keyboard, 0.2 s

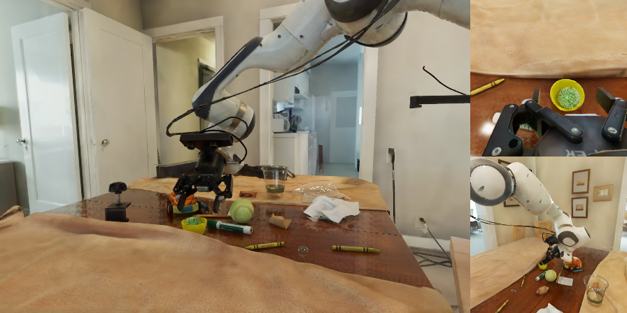R -95 193 607, -18 64 -74, -97 2 25, 88. Camera 250, 0 11 99, 100 2 0

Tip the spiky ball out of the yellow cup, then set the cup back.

> a1 f6 s3
